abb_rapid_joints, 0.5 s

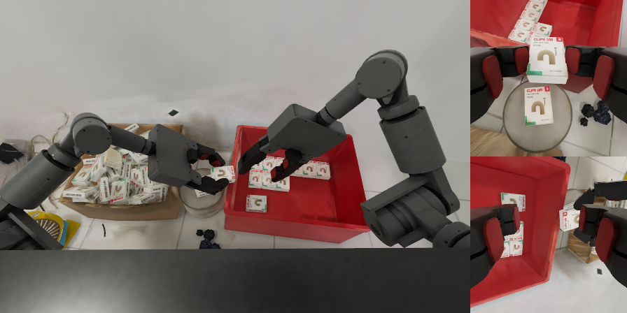R joints 147 -102 63 73 43 -108 47, 524 -76 313, 1 47 -88, -2 88 47, 106. L joints -113 -79 132 -97 -47 72 35, 552 53 247, 13 -65 -75, -99 -15 -4, 39. Torso joints 45. Base. Camera 138 1 968, 57 0 -82, 0 -100 -1
T_ROB_R: MoveAbsJ [147.4,-101.7,63.4,73.1,43.3,-108.1,46.7], vmax, fine, tool0;
T_ROB_R: g_MoveTo 106.0;
T_ROB_L: MoveAbsJ [-113.3,-79.1,131.8,-97.0,-47.1,71.7,35.0], vmax, fine, tool0;
T_ROB_L: g_MoveTo 39.5;
Set_torso [45.3];
Set_base [0.0,0.0,0.0];

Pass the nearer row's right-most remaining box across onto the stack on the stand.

T_ROB_R: g_MoveTo 105.7;
T_ROB_L: MoveAbsJ [-108.2,-73.8,128.3,-101.2,-48.2,68.6,38.6], vmax, fine, tool0;
T_ROB_L: g_MoveTo 29.4;
Set_base [0.0,0.0,0.2];
